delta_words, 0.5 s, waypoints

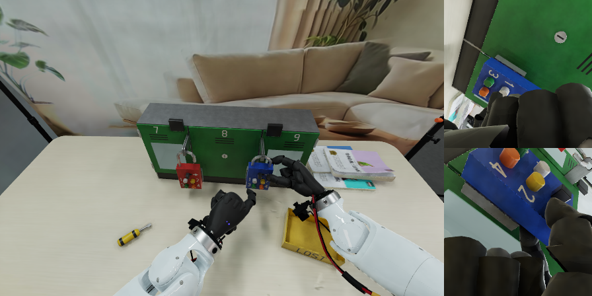R 131 452 360, -98 -15 10, -9 -3 -100, 21, tips -4 -137 189, -4 -166 188, -20 -127 109, -5 -129 101, 11 -124 92. L 21 509 297, 20 71 67, 43 -68 59, 94, tips -63 75 188, -55 183 194, -34 122 110, -15 126 105, -3 128 97. Camera 613, -1 70 71, 100 1 0

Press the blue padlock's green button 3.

R right 0 tipaway 0 close 21t500500500i500500500 L right 18 down 22 away 21 tipaway 0 open 1t500500500i500500500
